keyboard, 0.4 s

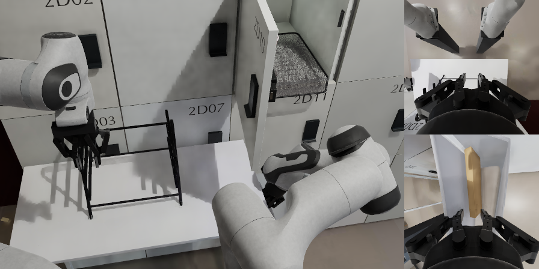R 213 1262 946, -46 88 -10, 86 47 19, 44. L -287 744 703, 2 99 -16, -98 -1 -18, 36. Camera 1063, 0 68 73, 100 0 0

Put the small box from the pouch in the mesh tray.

R> f11 x1
